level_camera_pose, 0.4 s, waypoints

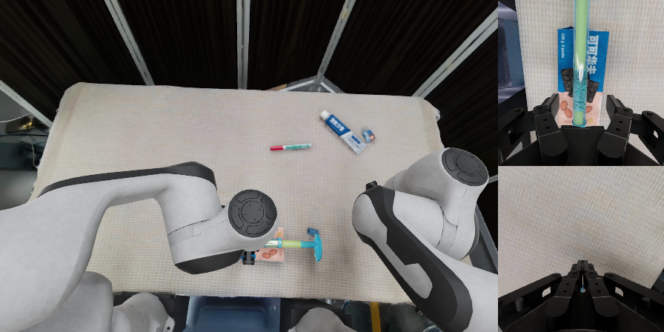R 341 706 148, 0 100 -1, 37 -1 -93, 1. L 16 705 82, 1 100 2, 3 -2 100, 60. Camera 863, 2 93 36, 100 -2 0
R585677287500600499537499407001 L504676270501600502503498600060

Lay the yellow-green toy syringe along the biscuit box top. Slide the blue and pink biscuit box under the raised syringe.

R585677287500600500537500407000 L504673269500600500503500600060
